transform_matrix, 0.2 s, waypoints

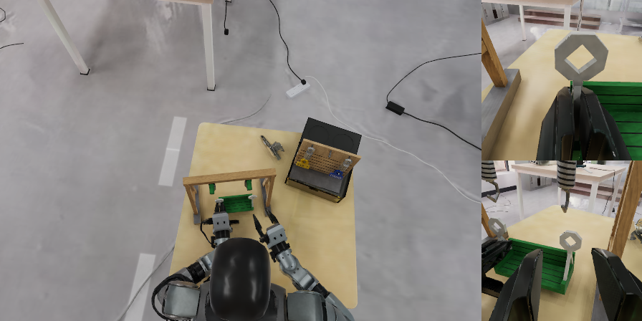R 261 -47 120, 86 50 -6, 51 -86 0, 37. L 311 92 53, 98 18 -11, 18 -98 1, 4. Camera 9 22 1073, 42 1 -91, 7 -100 2
right matrix: 0.051 0.506 0.861 0.261 0.034 -0.862 0.505 -0.047 0.998 0.004 -0.061 0.120; gripper: 0.037
left matrix: 0.106 0.178 0.978 0.311 0.029 -0.984 0.176 0.092 0.994 0.009 -0.110 0.053; gripper: 0.004

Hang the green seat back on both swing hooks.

right matrix: 0.050 0.505 0.861 0.261 0.034 -0.863 0.504 -0.047 0.998 0.004 -0.061 0.120; gripper: 0.036
left matrix: 0.092 0.173 0.981 0.300 0.024 -0.985 0.171 0.096 0.995 0.008 -0.095 0.059; gripper: 0.000
